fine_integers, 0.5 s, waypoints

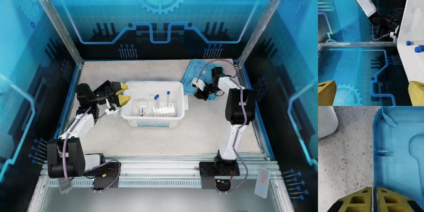R 433 -220 54, 20 56 -80, 92 -39 -4, 2. L 293 155 284, 26 -97 0, 0 0 -100, 74. Camera -165 2 959, 50 0 -87, 0 -100 0
43323,-22046,5395,-22343,-14633,-7037,187,29301,15486,28372,-2772,20867,-20780,7449

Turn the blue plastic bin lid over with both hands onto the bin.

44160,-22055,6981,-22417,-14707,-7563,0,29300,15486,28356,-2796,20876,-20789,7490
